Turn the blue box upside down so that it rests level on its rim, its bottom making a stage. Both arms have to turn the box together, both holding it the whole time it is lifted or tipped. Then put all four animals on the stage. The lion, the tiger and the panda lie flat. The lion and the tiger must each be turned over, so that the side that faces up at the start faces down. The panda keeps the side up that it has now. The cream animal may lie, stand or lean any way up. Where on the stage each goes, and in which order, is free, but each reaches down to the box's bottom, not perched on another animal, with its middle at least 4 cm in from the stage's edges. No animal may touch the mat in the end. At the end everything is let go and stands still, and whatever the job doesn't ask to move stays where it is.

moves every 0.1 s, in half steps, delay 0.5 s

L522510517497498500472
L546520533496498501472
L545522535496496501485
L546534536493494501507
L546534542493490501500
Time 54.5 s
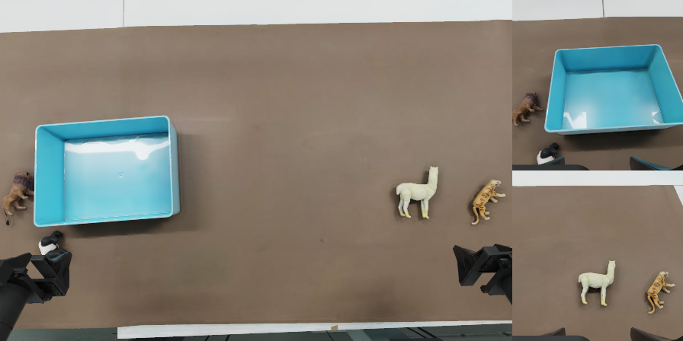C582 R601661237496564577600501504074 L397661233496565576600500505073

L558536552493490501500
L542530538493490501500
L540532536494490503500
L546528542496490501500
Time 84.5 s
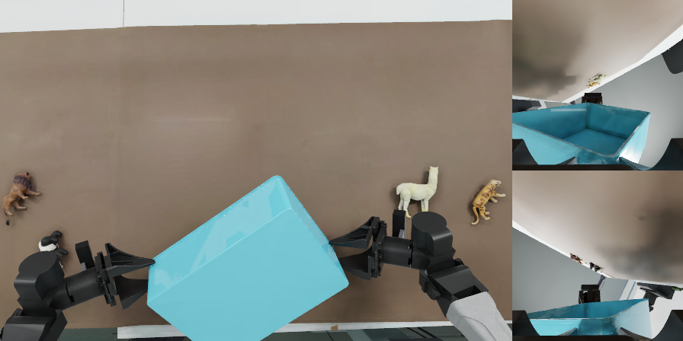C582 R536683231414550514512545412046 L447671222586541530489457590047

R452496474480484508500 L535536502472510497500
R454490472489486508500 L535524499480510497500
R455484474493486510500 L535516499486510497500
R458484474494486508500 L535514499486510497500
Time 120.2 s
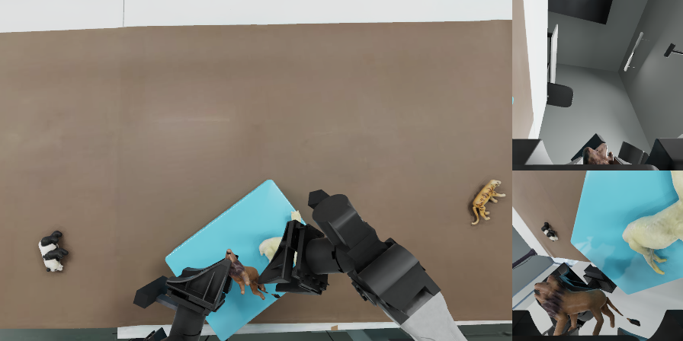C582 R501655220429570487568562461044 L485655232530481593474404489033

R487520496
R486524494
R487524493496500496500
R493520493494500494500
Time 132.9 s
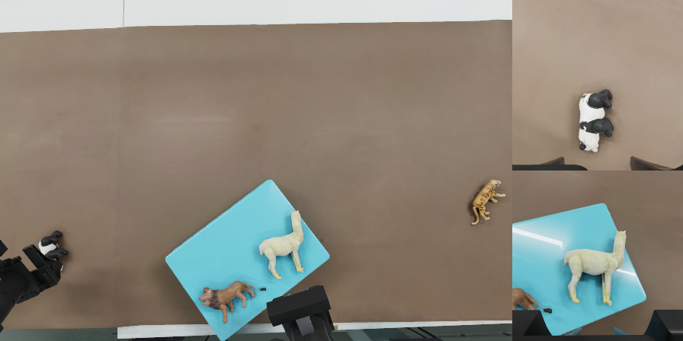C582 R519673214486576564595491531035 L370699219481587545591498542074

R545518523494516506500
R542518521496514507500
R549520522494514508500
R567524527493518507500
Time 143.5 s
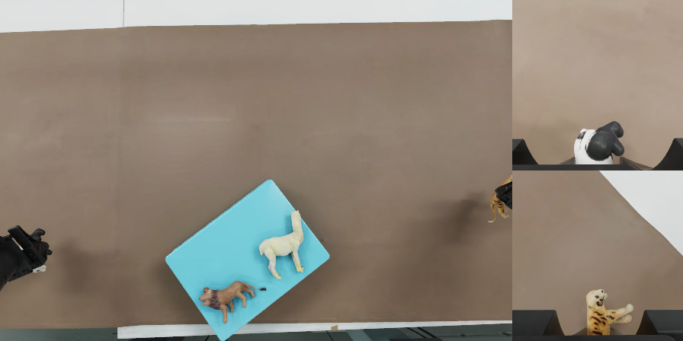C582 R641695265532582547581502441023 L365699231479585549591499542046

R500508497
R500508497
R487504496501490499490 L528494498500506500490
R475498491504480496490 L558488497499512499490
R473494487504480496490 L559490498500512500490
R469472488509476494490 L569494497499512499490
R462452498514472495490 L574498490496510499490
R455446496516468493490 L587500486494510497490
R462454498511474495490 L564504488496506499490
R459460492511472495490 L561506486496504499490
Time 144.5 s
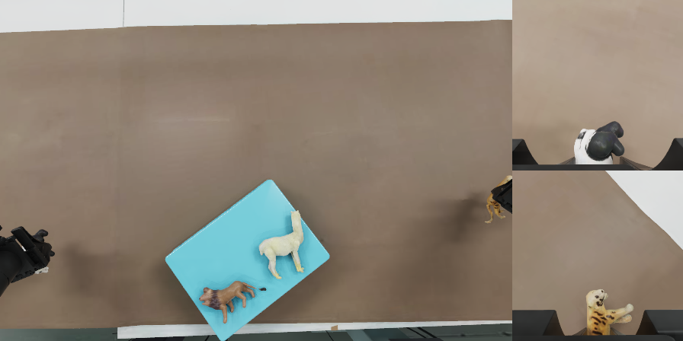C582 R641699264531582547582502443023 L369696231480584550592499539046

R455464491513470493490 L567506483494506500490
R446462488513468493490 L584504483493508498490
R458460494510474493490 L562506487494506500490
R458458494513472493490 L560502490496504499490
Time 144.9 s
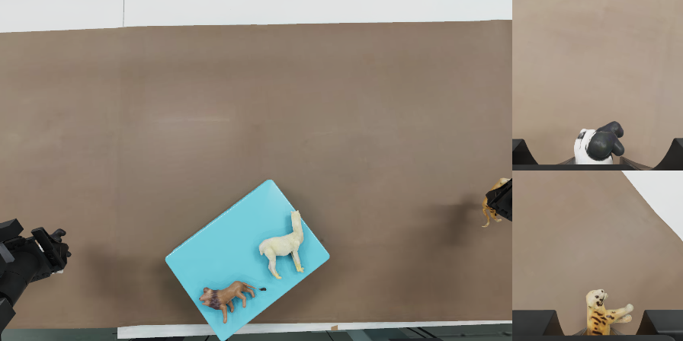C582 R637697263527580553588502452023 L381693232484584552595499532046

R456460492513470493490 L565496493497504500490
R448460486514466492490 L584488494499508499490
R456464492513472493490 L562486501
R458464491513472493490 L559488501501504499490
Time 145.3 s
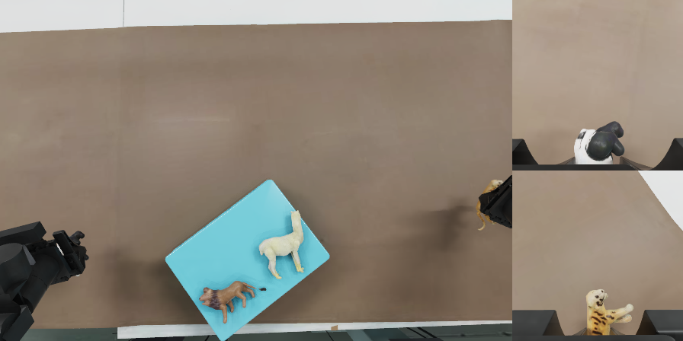C582 R631695261522577559593502463023 L393691230487585551596499527046

R455464491511472492490 L565488498499506501490
R448462486513468490490 L584488497499510501490
R456464492513472493490 L562496501
R458464491514472492490 L558504500496504501490
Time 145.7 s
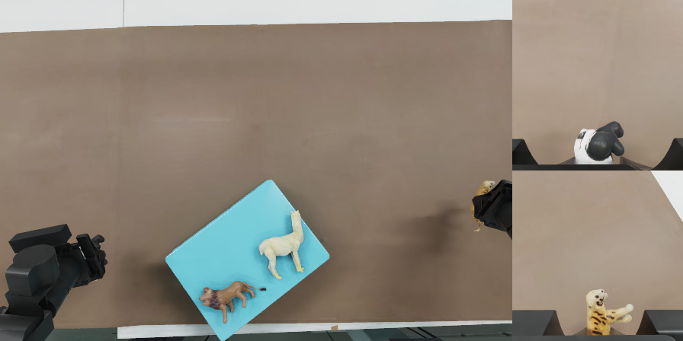C582 R625693260516574565597502474023 L404690229490586550598499522046

R458466488514470492490 L564510497491504503490
R448466484516466490490 L584506497493508501490
R458466491513474493490 L564510500496506501490
R458466491514472492490 L561510500494504503490
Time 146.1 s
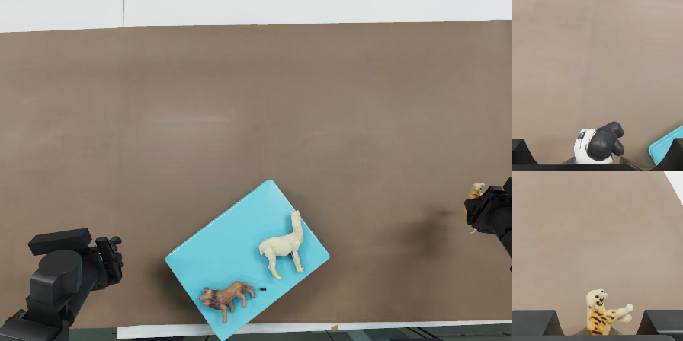C582 R619691259510571570599500486023 L415685228493585553599498516046

R455466488516470490490 L567508497493504504490
R448464484517466489490 L585506499494508503490
R458468488514474492490 L562510498494506503490
R455466488514472492490 L559512498494506503490
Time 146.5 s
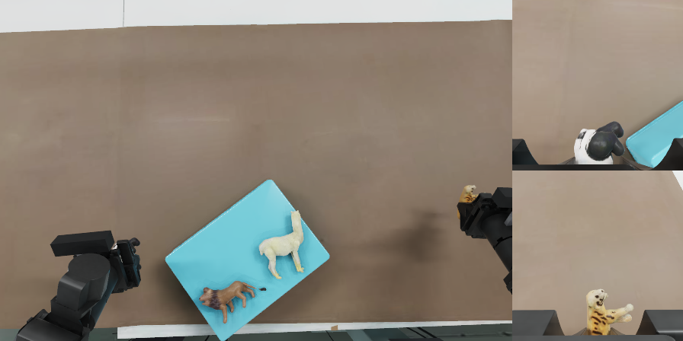C582 R613688258503567574600498498023 L426683228496585553599498512046

R452468485516468490490 L565512498493508504490
R448466484519466490490 L574512498493510504490
R438462482523462489490 L582518496493512504490
R432460479524458488490 L582524496493514504490
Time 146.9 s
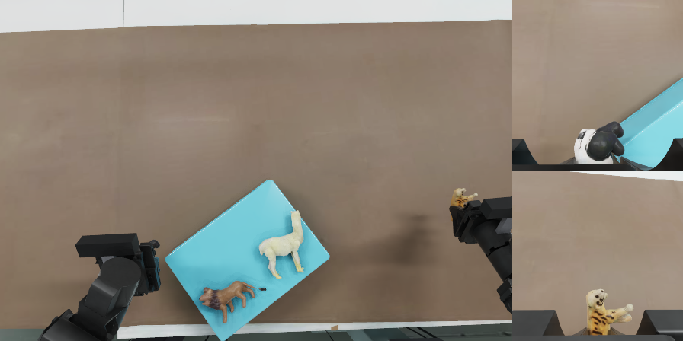C582 R607686257495563578599494511023 L438680227498585553600498507046

R447468482517466489490 L561528497493510504490
R445466481519464488490 L550540497493510504490
R440464481524460485490 L547550497493512504490
R427460476530454485490 L542560498493514504490
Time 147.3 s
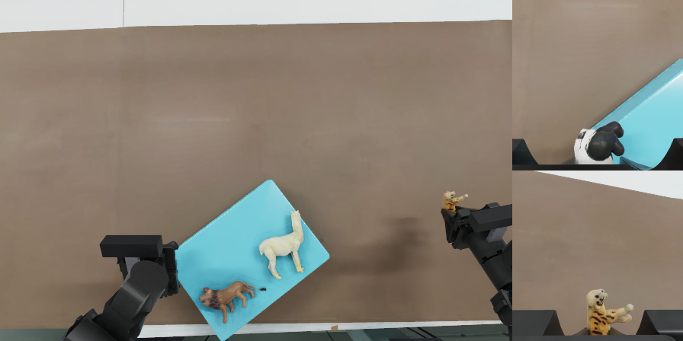C582 R601683255487558580597490523023 L448677227501585552600498502046

R423458475530452485490 L537566498493516504490
R423460472530452485490 L519564493491512506490
R424462470531452484490 L507570487489510508490
R424462470534452484490 L505568482487510510490
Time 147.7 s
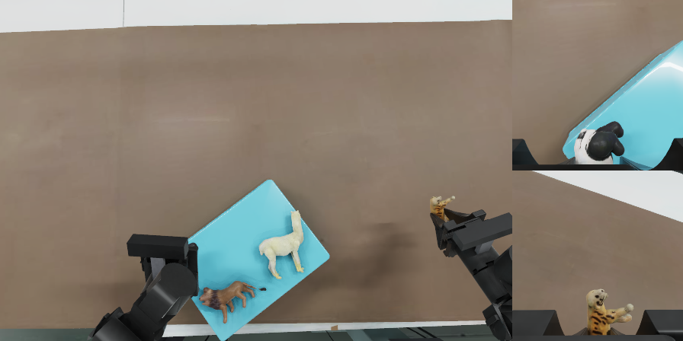C582 R593680253475552582591483538023 L457678227504586552600497496046

R424462470536454485490 L506558483487510510490
R424462470536454485490 L506554483489508508490
R426464469536454485490 L506552483489508508490
R426462469537456487490 L506552483489508508490
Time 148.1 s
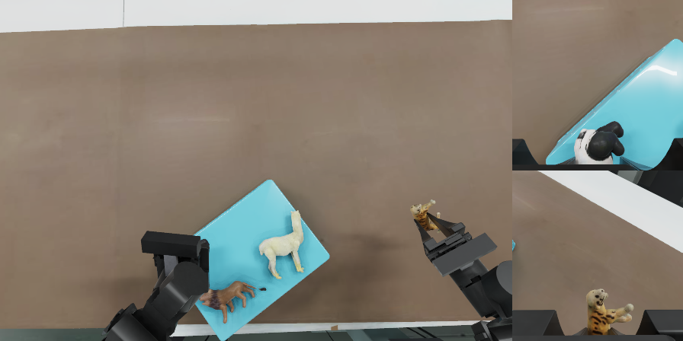C582 R581676250460542581579471554023 L462680229507584554600496493046

R424462468537456487490 L505550485489508508490
R426462466538456488490 L504544487490506507490
R426462466541458488490 L503528492493504504490
R427464465541458488490 L503510497497502500524
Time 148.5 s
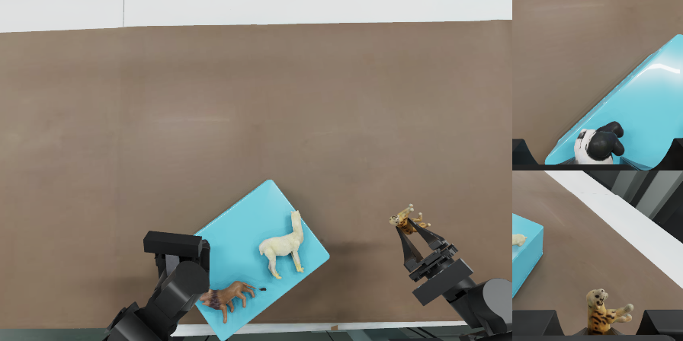C582 R569671247444532576563457564023 L462682228507584554600496493046

R427466465541460488490 L503500500499502499524
R428470466541460488490 L501498499499502499523
R427476468540462489490
R426486469540462489490 L503468500504500496500
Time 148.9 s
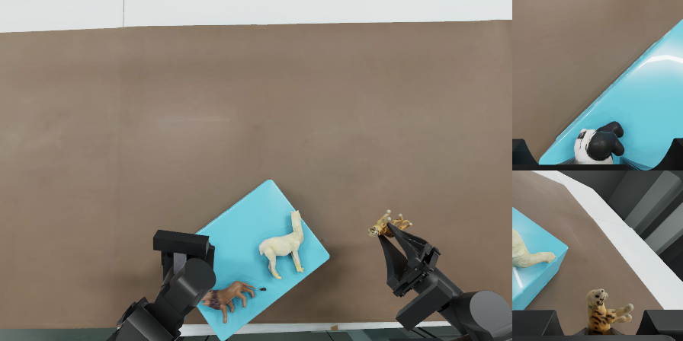C582 R557667244430522568547443567023 L462688227505587550600499490046

R427490468538464491490 L507438499509500494500
R450498474527474491490 L508438500510500493500
R454496475523478492490 L508412500513500490500
R454490478527478493490 L500396492511498492500
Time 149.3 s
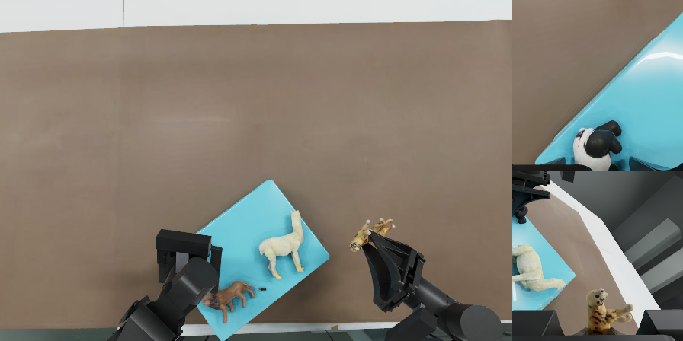C582 R546660240418510557532427560023 L463688226506587549599499489071

R449488476528476495490 L499384490511498492500
R442482475533474496490 L503390497516500482500
R434474472540472498490 L503408500517500478500
R427470470544470499490 L502420493516504468500
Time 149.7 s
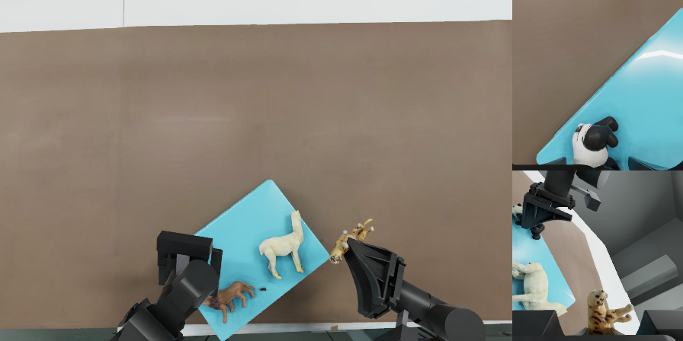C582 R536658237410504544521417551023 L463686225506588548599500488070

R426464472547470499490 L503424486518508458500
R426456472548470501490 L499428470516512456478
R424446473552470505490 L492436460514514456478
R423442472554470507490 L495440457512516458491
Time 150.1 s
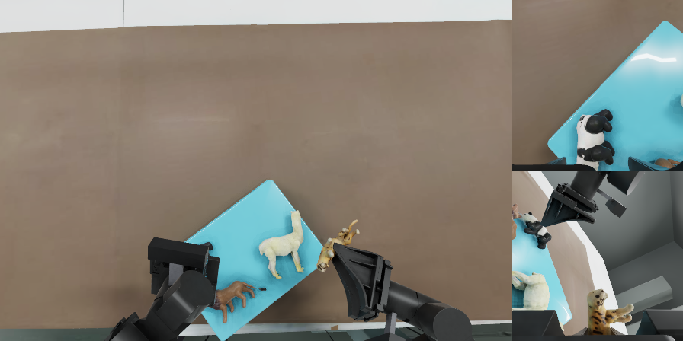C582 R529657234406500535515410541023 L463675223508587549599498487070

R424448470552472508490 L495444452512516458509
R426450469552474508490 L497444450512516458500
R426450469552474508490 L495444449511516456500
R426450469552476511490 L497446450511514456500
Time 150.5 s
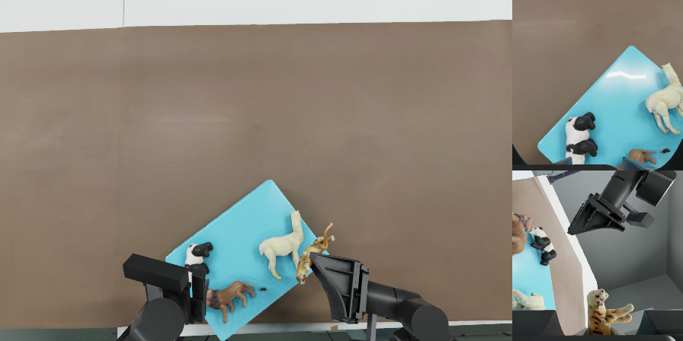C582 R518656230402495520510404525023 L466665221528577557596479480047

R426448469554476512490 L497448450508514456500
R427452468552476514490 L499454450508514456500
R428454469553476515490 L498456455506514455500
R430454468553478515490 L498460455506514455500
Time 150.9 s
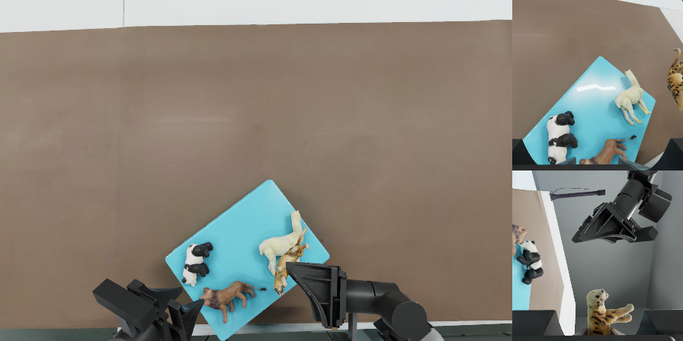C582 R507651227401489504511401504023 L467657214550563559586460469048

R434458466551480515490 L496466459505514459500
R452462471541484513490 L496476467501510472500
R459464472537486515490 L493488479496506484500
R464466477535488513490 L493492490494502491500
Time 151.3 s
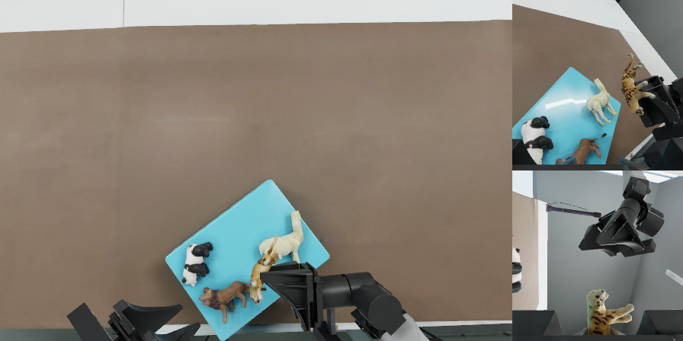C582 R496647223402484489518403483023 L468650208568543559572445457048

R462468478532488513490 L492492497496498493500
R468472478528490512490 L492490500499496493500
R474476478525492512490 L490490501499496496500
R476476481525492512490 L492492500
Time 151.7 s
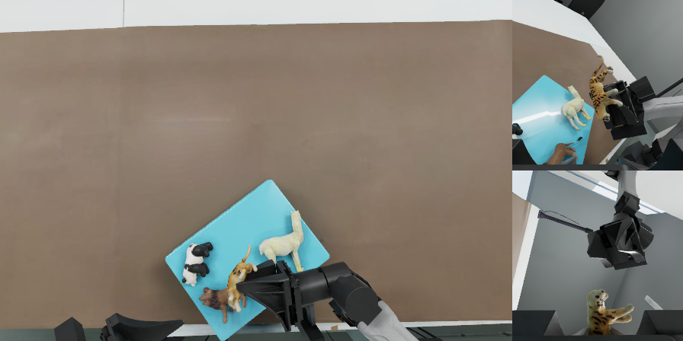C582 R487644220404482476525409466023 L469645203579527555557435449048

R476474481525492512490 L494494500
R476476481524492510490 L497496500
R476476481524492510490
R479476481521494510490
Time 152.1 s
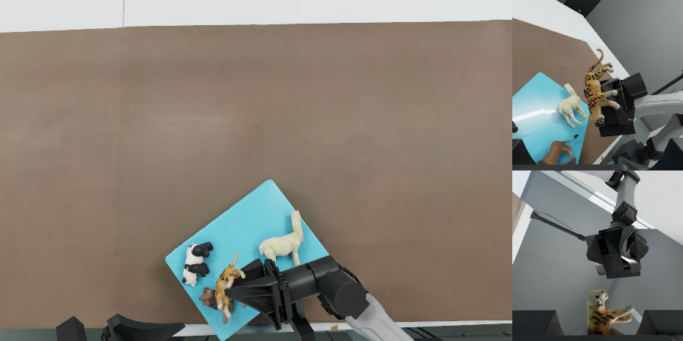C582 R482642219407481470531415457023 L469645202580526554555433450048

R485480484517494509490
R489482486513496507490
R492484489510496507490 L500496500
R492484489508498506490 L500496500
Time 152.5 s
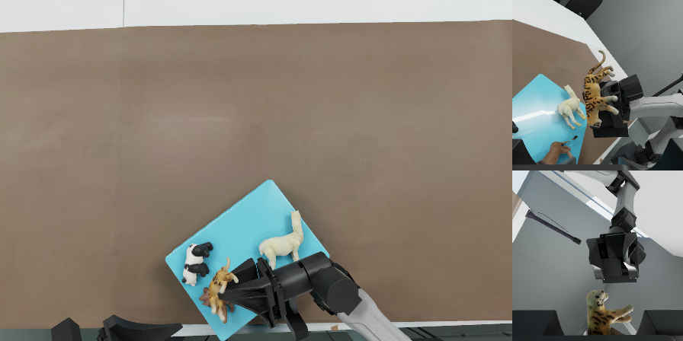C582 R480641218408481465535420451023 L468644202580525554555433450048

R490484490507498504490 L500496500
R490484490507498504490 L500496500
R492488491506498503490 L500494500
R496494496 L500496500
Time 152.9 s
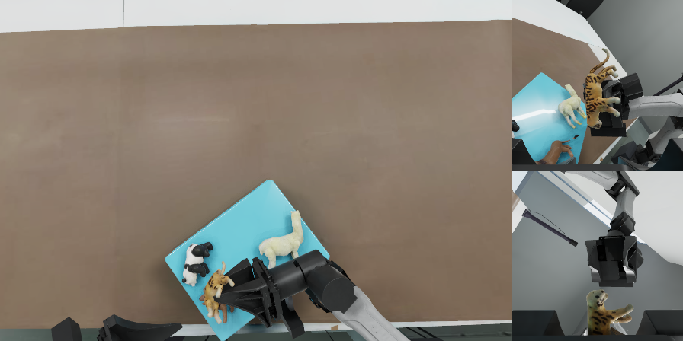C582 R478641217409481463537423448023 L468645202580525554555432451048

L500494500
L500494500
L500494500
L500494500
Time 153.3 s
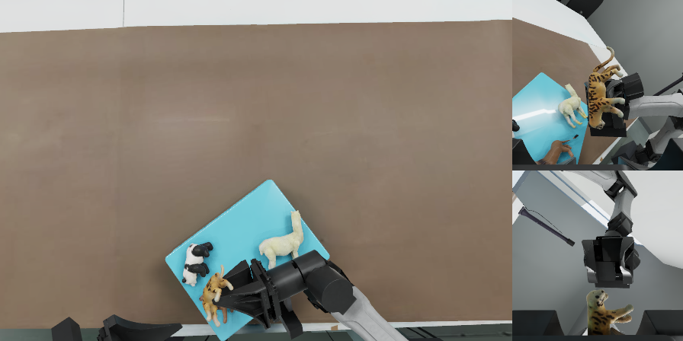C582 R478639216410480462539426446023 L468645202580526554555432451048

L500494500
L500496500
hold
hold
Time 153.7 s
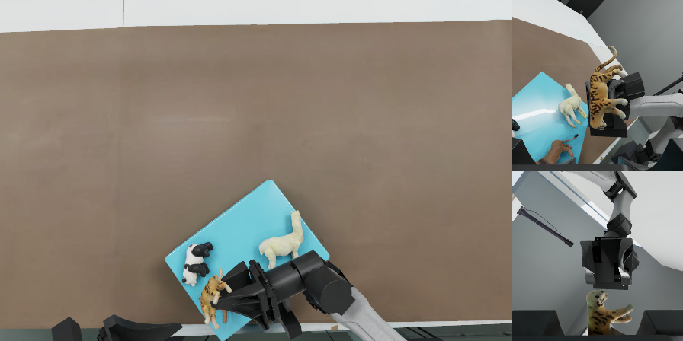C582 R477639216410480461540426445023 L468645202580526554555432451048

hold
L506500506
L510502510
L513504513
L517508517
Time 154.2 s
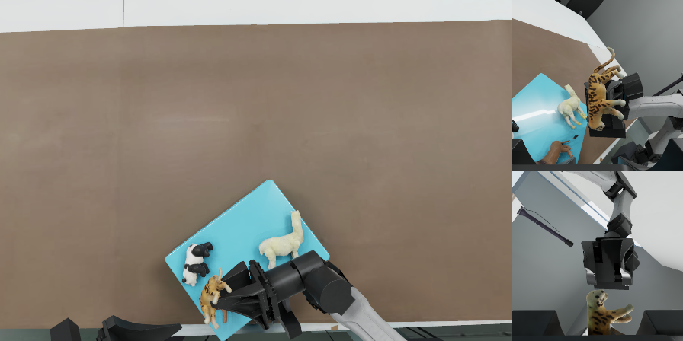C582 R477639216410480461540426445023 L468644202580525554555433451048

L517510520
L517508520
L518508519
L518508519
L517508514
L518510513
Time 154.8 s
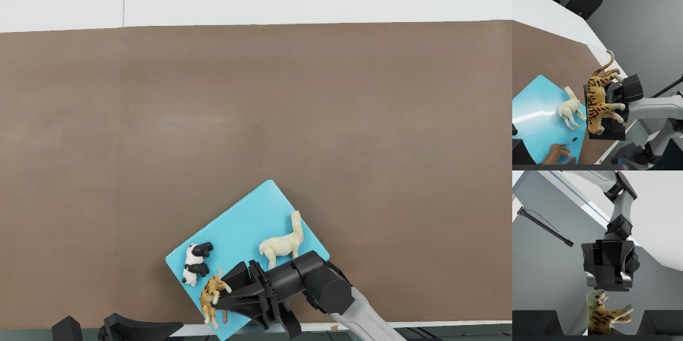C582 R477639216410480461540426445023 L469644203580525555555433450048

L520508514
L522510515
L522512515499498501500
L522512515
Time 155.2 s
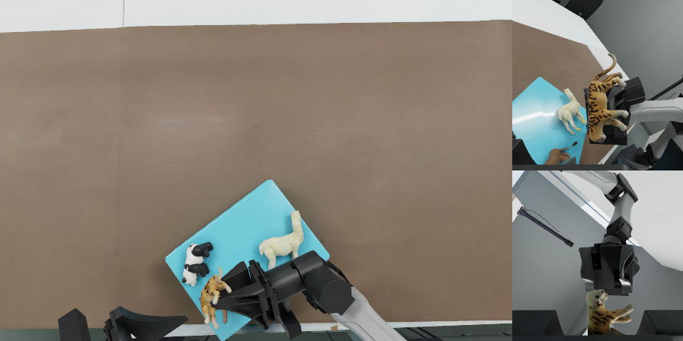C582 R477639216410480461540426445023 L470644205580525555555433450048

L522510515
L521510513
L521510513
L522510515
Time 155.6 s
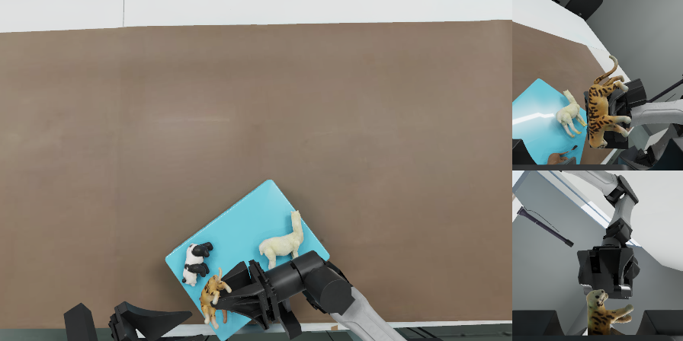C582 R477639216410480461540426445023 L472645207580525555555433450048

L522512515
L524512513
L521512510
L522512512
